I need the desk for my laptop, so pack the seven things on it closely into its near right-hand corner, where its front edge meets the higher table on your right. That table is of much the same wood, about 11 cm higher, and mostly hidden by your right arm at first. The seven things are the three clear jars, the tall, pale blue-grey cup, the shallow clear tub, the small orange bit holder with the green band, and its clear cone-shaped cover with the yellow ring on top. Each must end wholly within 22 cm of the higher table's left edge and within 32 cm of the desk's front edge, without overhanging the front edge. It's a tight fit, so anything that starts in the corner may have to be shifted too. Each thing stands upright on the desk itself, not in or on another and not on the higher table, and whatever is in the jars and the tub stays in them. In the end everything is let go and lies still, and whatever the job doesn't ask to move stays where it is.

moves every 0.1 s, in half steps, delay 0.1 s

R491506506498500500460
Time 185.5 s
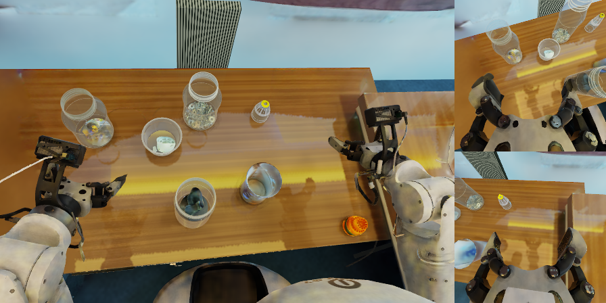C568 R603667329483561577598503519121e626661210 L456663299514560579598502481120e471650181

R482512511498500500460
R460524527494500499471
R443534540490498498490
R418544555488498498500
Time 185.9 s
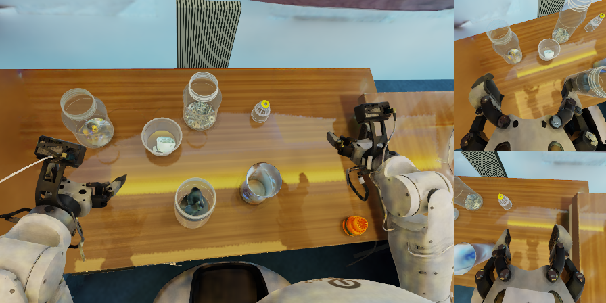C568 R598671333484564575598502519081e624662214 L456663299514560579598502481120e471650181

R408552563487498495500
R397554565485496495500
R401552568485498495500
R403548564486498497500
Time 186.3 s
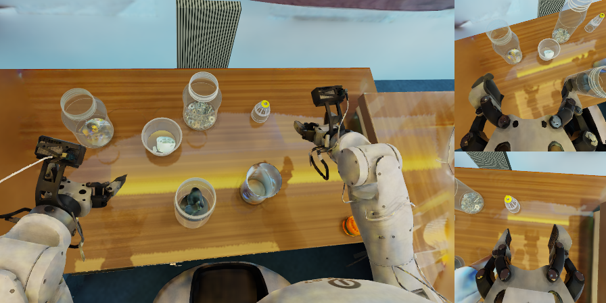C568 R580682345486572568598501520080e614662230 L456663299514560579598502481120e471650181

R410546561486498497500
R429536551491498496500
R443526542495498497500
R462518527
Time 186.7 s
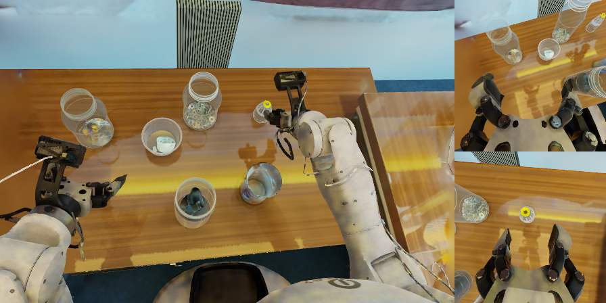C568 R563692357487577562598500521080e602657244 L456663299514560579598502481120e471650181

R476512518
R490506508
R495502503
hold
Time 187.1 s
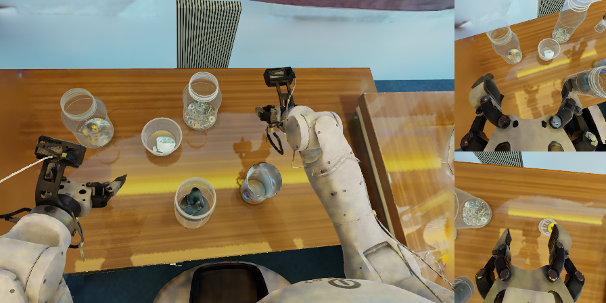C568 R560694359487578561598500521080e599655248 L456663299514560579598502481120e471650181

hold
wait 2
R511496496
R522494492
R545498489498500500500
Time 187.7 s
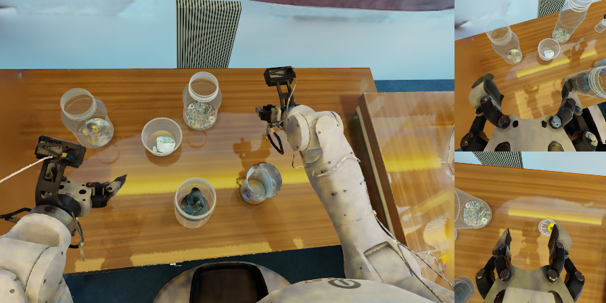C568 R561693359487577562598500521080e600655247 L456663299514560579598502481120e471650181

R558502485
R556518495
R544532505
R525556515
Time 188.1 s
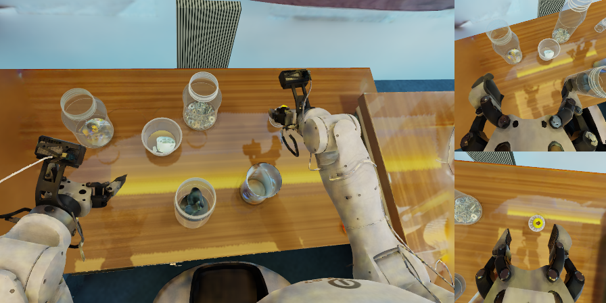C568 R571695358487578562598500521080e605657246 L456663299514560579598502481120e471650181

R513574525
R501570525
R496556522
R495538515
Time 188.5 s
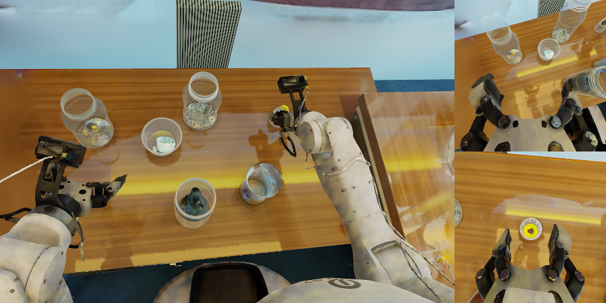C568 R573707362487578561598500521080e605656248 L456663299514560579598502481120e471650181

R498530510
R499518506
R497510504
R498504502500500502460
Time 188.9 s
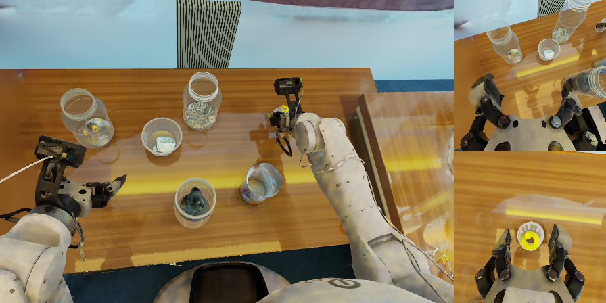C568 R572712364487578561598500521080e604654250 L456663299514560579598502481120e471650181

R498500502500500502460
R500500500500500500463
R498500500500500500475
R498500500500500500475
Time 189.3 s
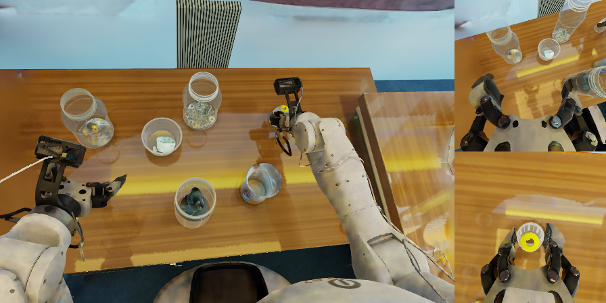C568 R572712365487578561598500520057e604654251 L456663299514560579598502481120e471650181

R498500500500500500475
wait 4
R503492496
R507484493
R520468482
R533458468
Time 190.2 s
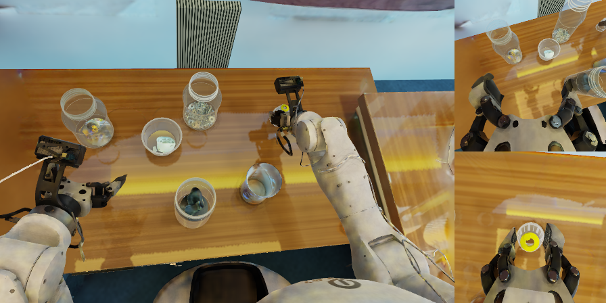C568 R573708363487578561598500521057e606655248 L456663299514560579598502481120e471650181

R554456446
R568462426
R581480410
R584490407
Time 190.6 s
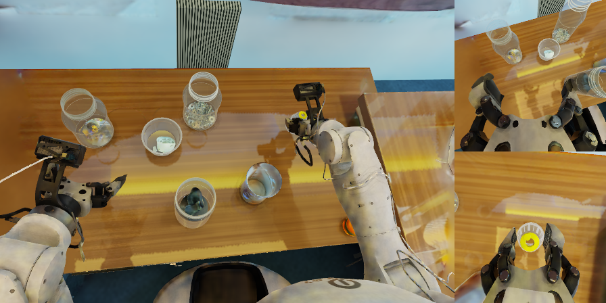C568 R585700350487578562598500520057e614660235 L456663299514560579598502481120e471650181

R584504405
R584510405
R574520415
R566522426
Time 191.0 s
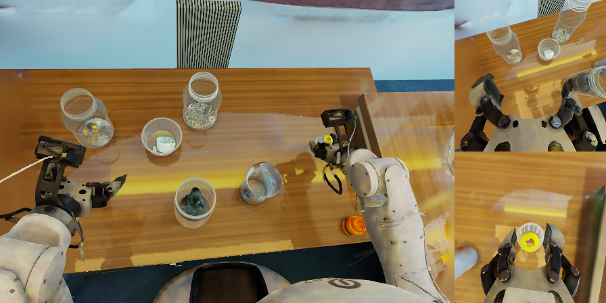C568 R601701333487578562598500520057e624662218 L456663299514560579598502481120e471650181

R551524441
R542526453
R526520471
R516514481
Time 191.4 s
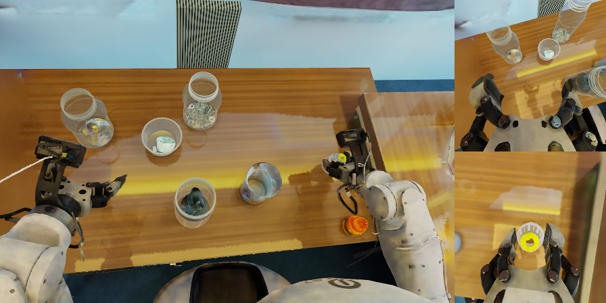C568 R609706324487578561598500520057e629660208 L456663299514560579598502481120e471650181

R506504491
R503502495
hold
hold
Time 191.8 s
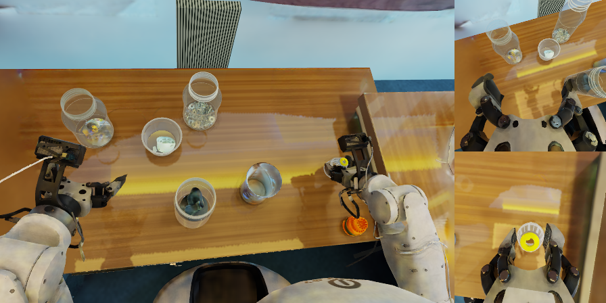C568 R610707323487578561598500520057e630660205 L456663299514560579598502481120e471650181

R505506493
R513514486
R518522481
R518526481
R511522486
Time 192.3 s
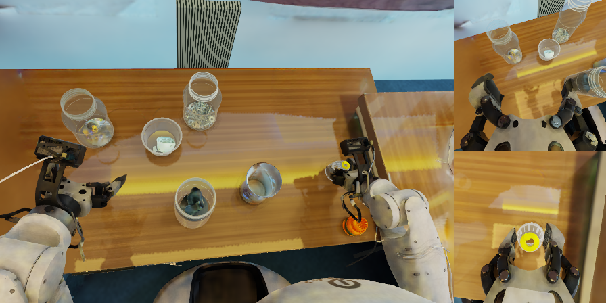C568 R613710320487578562598500520057e631659203 L456663299514560579598502481120e471650181

R505516493
R503508496
R500504498
hold
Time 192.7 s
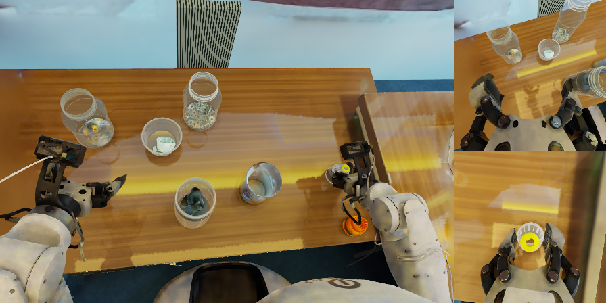C568 R613712320487578561598500520057e631659202 L456663299514560579598502481120e471650181

hold
R500502498500498500515
R500502498500498500515
R502502498498500500513
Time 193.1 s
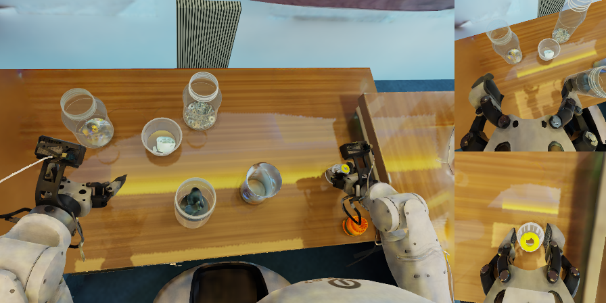C568 R613712320487578561598500521063e631659202 L456663299514560579598502481120e471650181

hold
hold
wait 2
R500486502
R499474504
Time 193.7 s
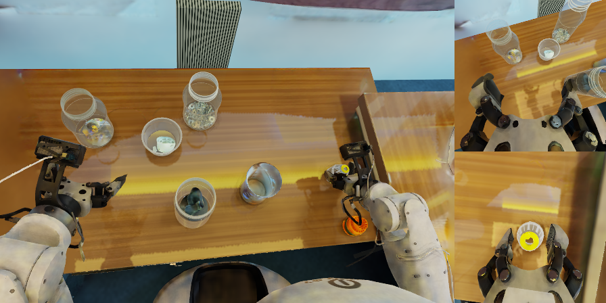C568 R614712319487579560598500521070e631659203 L456663299514560579598502481120e471650181

R498450518502498500500
R499434526502496500500
R488420549504492501533
R475416562506488501533
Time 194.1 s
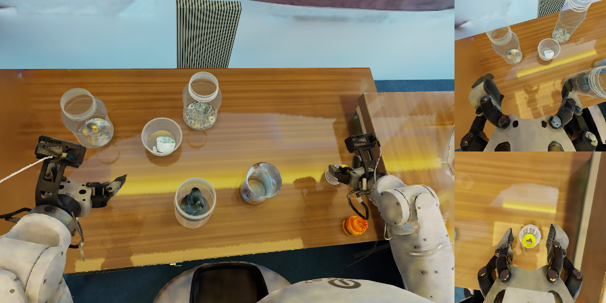C568 R613701324485579560597501523082e632659208 L456663299514560579598502481120e471650181

R445416569508486500522
R423422566506486499505
R399432557505486503500
R390438551507488504500
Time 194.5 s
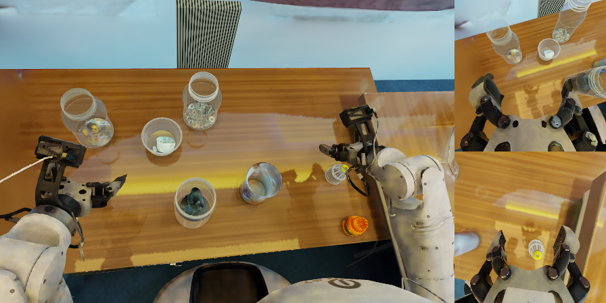C568 R599686336479577561595500532103e629660223 L456663299514560579598502481120e471650181

R381446543508490502500
R380448541506490501500
R376452538505488503500
R376452540505490503500e452484568
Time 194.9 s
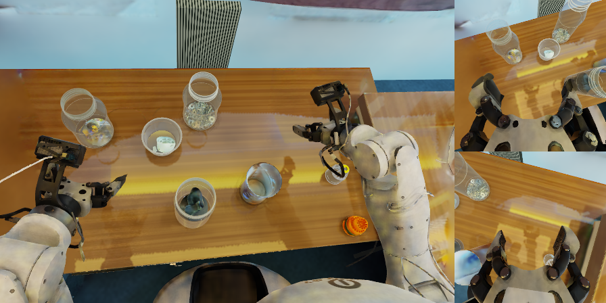C568 R576676344474574562592500539103e619659236 L456663299514560579598502481120e471650181

R374456536505490503500e450480565
R376456536508490502500
R374458536507490504500
R373460534505490503500
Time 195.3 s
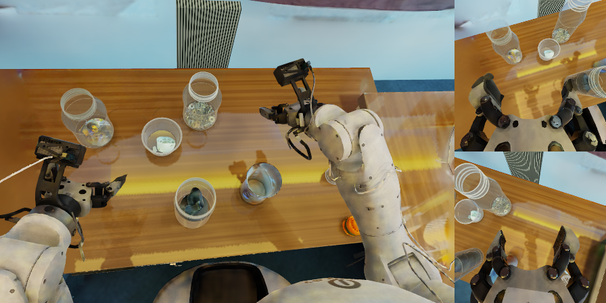C568 R555669351469571563590500543103e609656247 L456663299514560579598502481120e471650181

R373466534505490503500
R373472534505490503500
R380486531504492501500
R384496530504492501500
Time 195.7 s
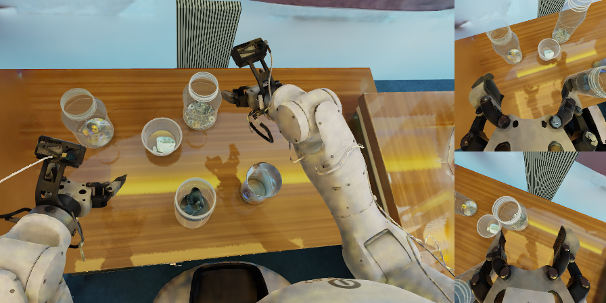C568 R530664358464568564587501549103e596649256 L456663299514560579598502481120e471650181

R405506524504494501500
R425510518502496500500
R453512511e485472524
R468506506e498478522
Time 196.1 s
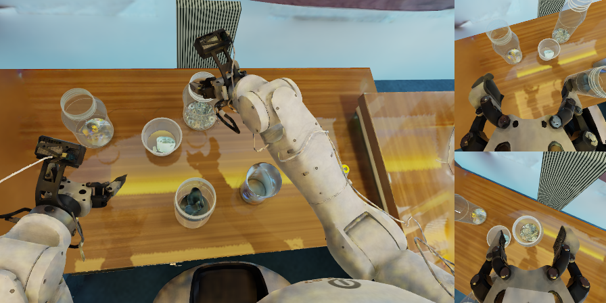C568 R511666362460566563585502552103e586641262 L456663299514560579598502481120e471650181

R491502506
R495500503
hold
hold
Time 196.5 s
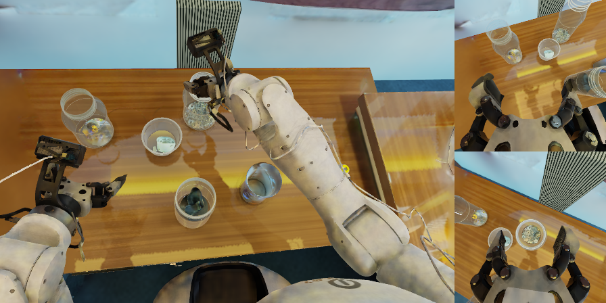C568 R510666363461567564585500552103e586639264 L456663299514560579598502481120e471650181

R496498497
hold
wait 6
R499510504
R497520505
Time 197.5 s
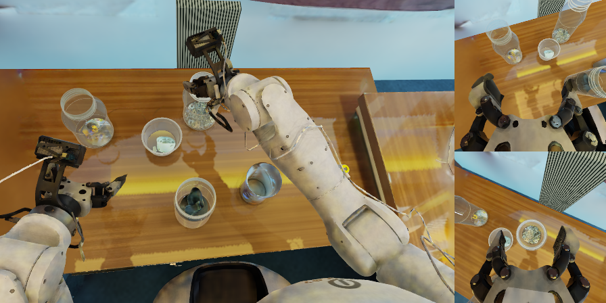C568 R510666363461566564585500552103e585639264 L456663299514560579598502481120e471650181

R496534507
R496542509
R499538506e508494510
R499526504e512494511
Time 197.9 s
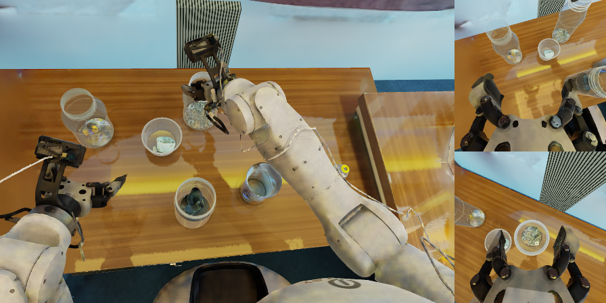C568 R508674364460566563585502552103e585639264 L456663299514560579598502481120e471650181

R505514507
R505510505
R505506505500498500460
R504502503500498500460
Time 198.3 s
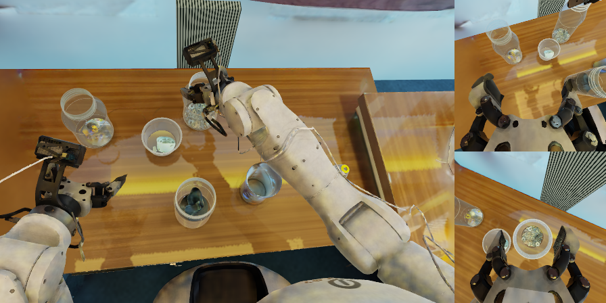C568 R508676364460566563585501553097e586638265 L456663299514560579598502481120e471650181

R505500505502500498462
R504500503502500498476
R504500503500500500476
R504500503500500500476
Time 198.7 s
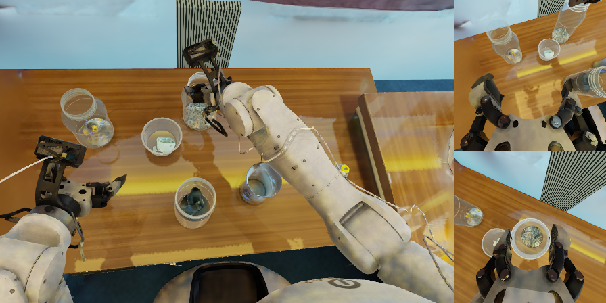C568 R508676364460566563585501553077e586638265 L456663299514560579598502481120e471650181

hold
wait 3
R504490499
R509478496
R528460483
